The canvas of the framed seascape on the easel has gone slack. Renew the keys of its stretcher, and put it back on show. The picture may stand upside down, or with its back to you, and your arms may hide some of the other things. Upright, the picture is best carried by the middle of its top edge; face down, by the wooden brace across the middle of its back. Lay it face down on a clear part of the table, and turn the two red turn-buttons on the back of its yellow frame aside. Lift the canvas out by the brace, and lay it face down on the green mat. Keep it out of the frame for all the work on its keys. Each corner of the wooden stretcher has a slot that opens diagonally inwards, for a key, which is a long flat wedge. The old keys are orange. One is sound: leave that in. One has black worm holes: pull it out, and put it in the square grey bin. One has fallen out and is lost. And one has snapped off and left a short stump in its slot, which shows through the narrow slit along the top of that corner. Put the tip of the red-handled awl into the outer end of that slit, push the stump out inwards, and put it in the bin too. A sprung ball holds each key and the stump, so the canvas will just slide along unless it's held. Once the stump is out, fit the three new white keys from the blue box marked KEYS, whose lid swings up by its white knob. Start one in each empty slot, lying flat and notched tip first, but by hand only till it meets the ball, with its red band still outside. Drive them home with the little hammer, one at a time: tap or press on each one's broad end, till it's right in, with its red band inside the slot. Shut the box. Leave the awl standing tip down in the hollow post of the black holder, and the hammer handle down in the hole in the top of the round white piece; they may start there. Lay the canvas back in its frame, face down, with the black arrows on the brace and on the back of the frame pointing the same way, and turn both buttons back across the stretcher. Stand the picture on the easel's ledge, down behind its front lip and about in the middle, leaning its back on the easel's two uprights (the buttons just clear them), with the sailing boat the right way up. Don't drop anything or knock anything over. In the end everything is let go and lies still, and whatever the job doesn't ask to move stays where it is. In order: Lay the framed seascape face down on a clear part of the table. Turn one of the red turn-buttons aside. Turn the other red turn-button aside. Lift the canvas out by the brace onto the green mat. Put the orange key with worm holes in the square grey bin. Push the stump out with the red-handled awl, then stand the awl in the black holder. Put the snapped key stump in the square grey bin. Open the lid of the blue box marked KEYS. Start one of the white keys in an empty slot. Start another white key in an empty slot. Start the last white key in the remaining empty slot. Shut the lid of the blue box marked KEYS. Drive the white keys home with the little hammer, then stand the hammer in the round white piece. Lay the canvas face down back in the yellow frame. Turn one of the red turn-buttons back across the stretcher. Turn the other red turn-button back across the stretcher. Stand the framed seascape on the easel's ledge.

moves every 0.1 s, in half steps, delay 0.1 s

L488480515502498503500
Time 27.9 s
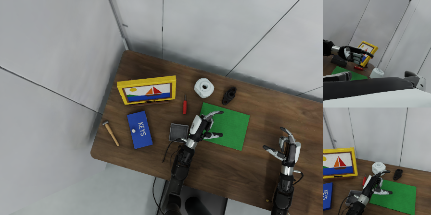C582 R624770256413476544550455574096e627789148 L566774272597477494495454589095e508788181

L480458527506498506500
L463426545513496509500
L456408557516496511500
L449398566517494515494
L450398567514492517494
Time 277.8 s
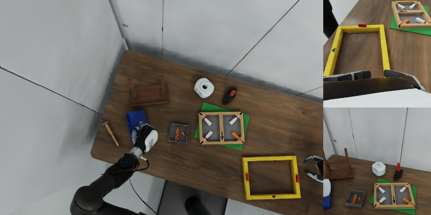C582 R661777224425566502502499600023e689739130 L470783267444569546583549528016e439699202

L468536480512498445490
L466542477513498439490
L461546473513498435490
L458548468514496436490
L457548466513494442490e491618411
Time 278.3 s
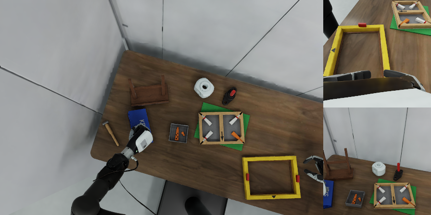C582 R661777224425566502502499600023e689739130 L468786269466578553593522528016e435711193

L466538469508494464490
L478532476503492475490
L490526485502496477490
L494522490503498482490e510556467
L495522492503500482490e513562465
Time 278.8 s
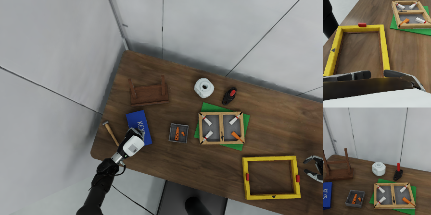C582 R661777224425566502502499600023e689739130 L464791266487580559595494530016e434727182

L495524492502498477490
L496522490503496482490
L499516491499498491490
L503510493e504516488
L503508493499500498514e504512488
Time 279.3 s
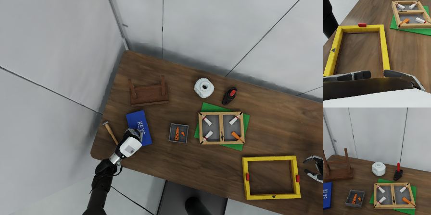C582 R661777224425566502502499600023e689739130 L463793265495579561594483530015e436736178

L503508493
L503508493
L502504496499500498493
L502502496499500498493
L502502496
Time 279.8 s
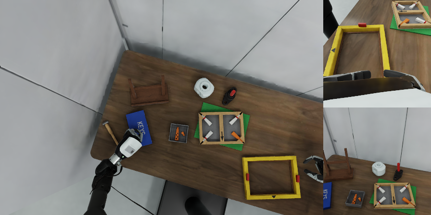C582 R661777224425566502502499600023e689739130 L463794265495580560594483531018e437737177

L502502496
L502502496
L502502496
L502500496499500498518
L501498494499500498518
L502496496502500499509
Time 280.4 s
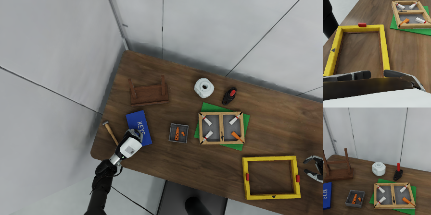C582 R661777224425566502502499600023e689739130 L463795264495580559594483531022e437737177

L503494501e502508489
L502492503e502508492
L502492503
L502494503
L503494505
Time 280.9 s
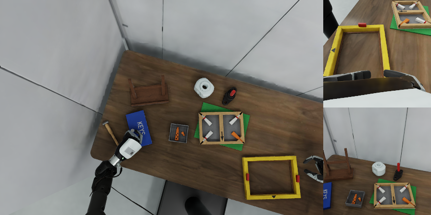C582 R661777224425566502502499600023e689739130 L462795263494581559594484531026e437738175

L503494505
L505494504
L506492506
L503492505
L503492505
L503492505
L503492505
L503492505
L503494505
L503474498
L505454490
L500446488500500500500
L488446493498498504500e484456475
L468450502490496506500e483450485
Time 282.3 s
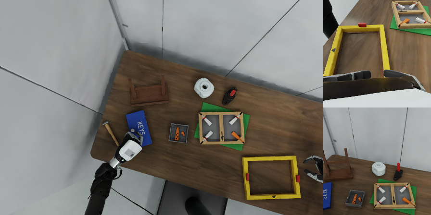C582 R661777224425566502502499600024e689739130 L463790261495582558593483532026e435732173

L450454508482492505500
L434464516477490508500
L429472522476490511500
L451480520484494508500
L452494521485494507505
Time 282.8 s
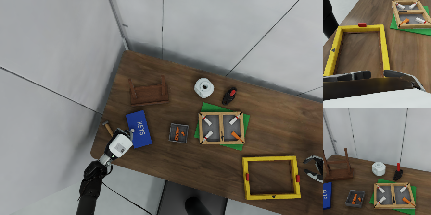C582 R661777224425566502502499600024e689739130 L450784262487590541591494542026e432720174

L447506525481492507505
L452504526485490507500
L465504527490492504500
L473512524492496503500
L474516522492496503500
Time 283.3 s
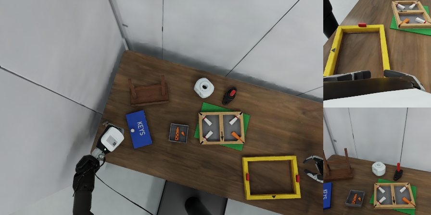C582 R661777224425566502502499600024e689739130 L439788264480595526588506548027e432718180

L481512522494496502500e506502532
L489508519496496500500e506496532
L494500516
L496492519
L497494518502500499500
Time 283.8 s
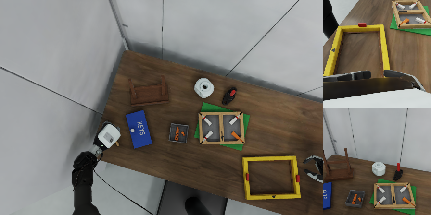C582 R661777224425566502502499600024e689739130 L434793265477596518586511551027e433720185

L497500514e504496521
L497502514500500500500e505494523
L495502515498500501500
L497492518
L502488518
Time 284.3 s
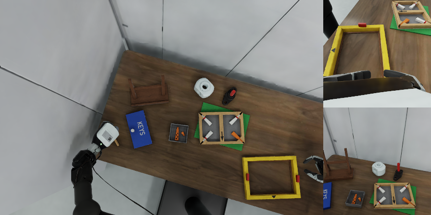C582 R661777224425566502502499600024e689739130 L431795266476596514585514551027e434720188

L505490511
L506492510
L506490510
L506490510
L508490509
L508492509
L505492508
L505492508
L506490510
L506490510
L508490509
L508490509
L505492508
L505492508
L505492508
L505492508
L505492508
L505492508
L505492508
L505492508
L505492508
L504492507
L503494505
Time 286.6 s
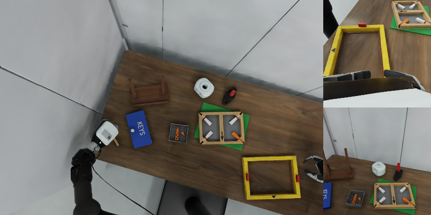C582 R661777224425566502502499600024e689739130 L431794267476596515585513552027e434720189

L502498503
L504498502
L501496502
hold
L499512503
L499524503
L501522502
L504520502
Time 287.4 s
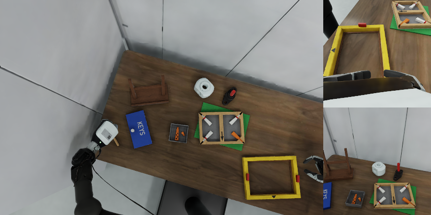C582 R661777224425566502502499600024e689739130 L431796268476596516585513552028e435722189

L502518503
L502520503502498499500e507508515
L504518502e505504516
L503516501
L500508504
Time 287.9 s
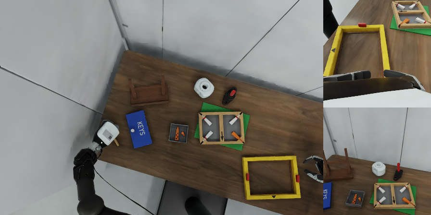C582 R661777224425566502502499600024e689739130 L431801268477596515584512552028e436725191

L502504503
L502502503
L500504504502500499490
L500506507502500499490
L500506504500500500487
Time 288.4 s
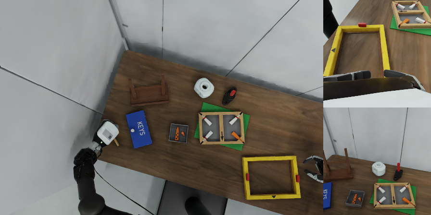C582 R661777224425566502502499600024e689739130 L431801268477596516584512552026e437725192

L500506504500502500491e505498516
L499504503500502500485e505494516
L500506500498502501488
L502504499498500501489
L502504499498500501489
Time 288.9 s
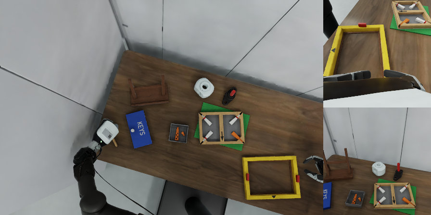C582 R661777224425566502502499600024e689739130 L430802269478596517585511552015e437725194

L499504498
L499504498
L497504499
L497504499
L499504498
hold
L499504498
L499504498
L499504498
L499504498
L499504498
L499504498
L496504498
L496480498
L497456499
L505446492501504502490
L507446486502508503490
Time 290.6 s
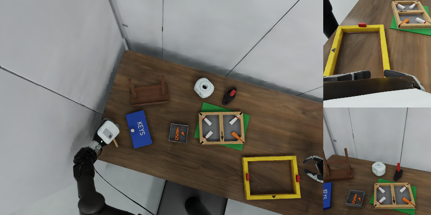C582 R661777224425566502502499600024e689739130 L432798269478596516585511551015e436722194

L526464467502518503490
L541476453503528501490
L537486457503524501490
L538490459501522502490
L546488454502528503490
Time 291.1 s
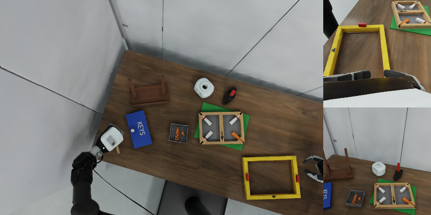C582 R661777224425566502502499600024e689739130 L440791262481596522592510537015e434712190

L544488458503528501490
L545488459501528502490
L551488458501530502490
L545488466503526501490
L545490466503528501490
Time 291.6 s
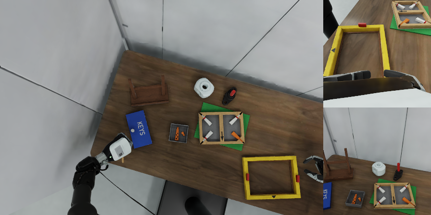C582 R661777224425566502502499600024e689739130 L452789253485595528598511513015e433707188

L555490463504532502490
L545490471503524501490
L547490473503526501490
L555492467502534503490
L545492478502526499490
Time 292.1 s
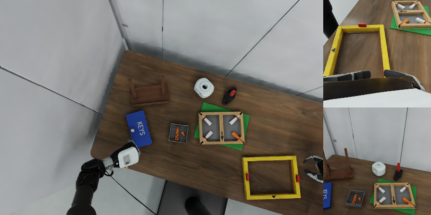C582 R661777224425566502502499600024e689739130 L462788244490594532598514490015e433704188

L550490485503526498490
L557494478504534502490
L549494483503524501490
L551492487502524499490
L559496481502534503490
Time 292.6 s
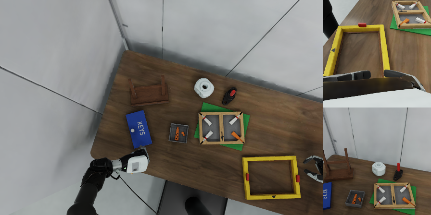C582 R661777224425566502502499600024e689739130 L474788238497594535593515466015e434703190

L573496480503540501490
L577494484504540500490
L577494486504542500490
L578494488504542500490
L577496491503542498490
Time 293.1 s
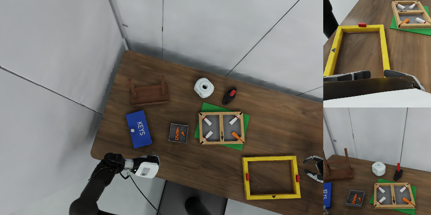C582 R661777224425566502502499600024e689739130 L488789232504594535576520438015e435707194

L579496490503544498490
L577498491503544498490
L578498493503544498490
L575498495503542498490e535524566
L576498496502544496490e542518573
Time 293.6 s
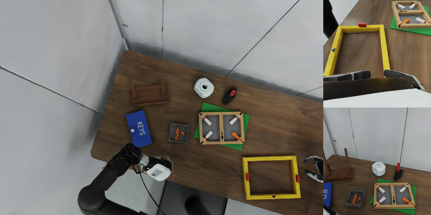C582 R661777224425566502502499600024e689739130 L503790228514594532549521416015e439716203

L570500498504546500490
L572500501506544498490
L571500500503544498490
L569502496502544499490e575480595
L563502502504546500490
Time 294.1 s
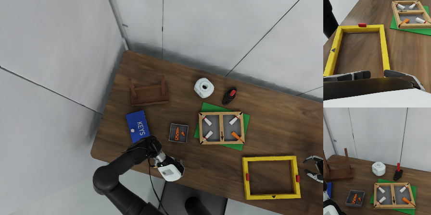C582 R661777224425566502502499600024e689739130 L517793225523594525517522404015e450720218

L560500509507544500490
L544498510506530498490
L535498506504526500490
L530502502503526501490e562476546
L530504502503524501490
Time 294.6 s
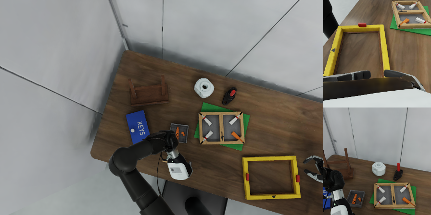C582 R661777224425566502502499600024e689739130 L526794225529593520490524403015e465715234

L525500503503518501490
L517504504502510499490
L508510502502506499490e531486518
L504514500e531486518
L506514501500504500490
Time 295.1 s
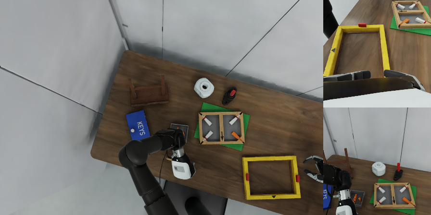C582 R661777224425566502502499600024e689739130 L530796225531593518480525405015e474713240

L508514505
L507510503
L503504498e517490508
L501500494e514488507
hold
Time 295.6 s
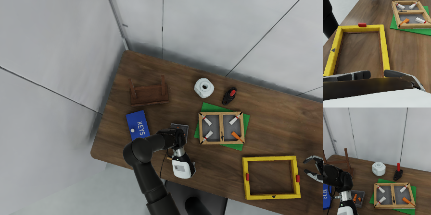C582 R661777224425566502502499600024e689739130 L530799225531594517479524405015e478712242

L505498504
L507498503
L506498501
L506498501
L506498501
L506498501
L504500502
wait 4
L502506499
L502512499
L502510499
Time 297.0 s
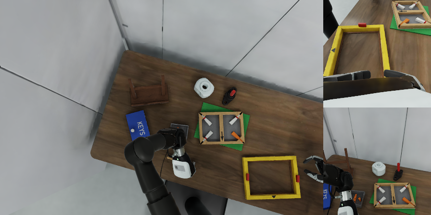C582 R661777224425566502502499600024e689739130 L531799226531593518479525405015e479711243

L499514498e520494509
L499516498e524494511
L496512500
L499504503503502501514
hold
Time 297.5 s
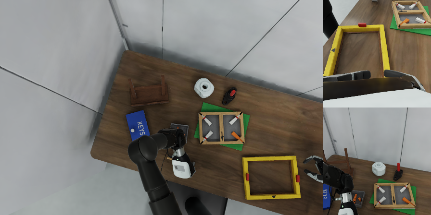C582 R661777224425566502502499600024e689739130 L531801225532593517479524405015e482712244

hold
L501502502503500501493
L501502502501500502492
hold
hold
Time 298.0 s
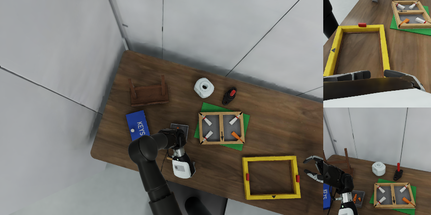C582 R661777224425566502502499600024e689739130 L531801225532593517479525406016e483711244

hold
hold
hold
L494500502500500500521
L488498500500500500521
L491498501500500500512
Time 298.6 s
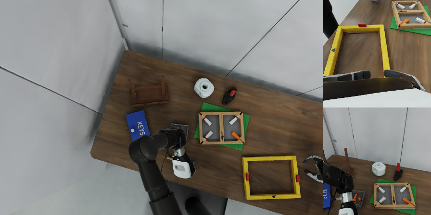C582 R661777224425566502502499600025e689739130 L531801226532593518479525406021e483711244

L492500495500500500506
L494502494
L494502494e504496502
L494502494e507496503
L492502495
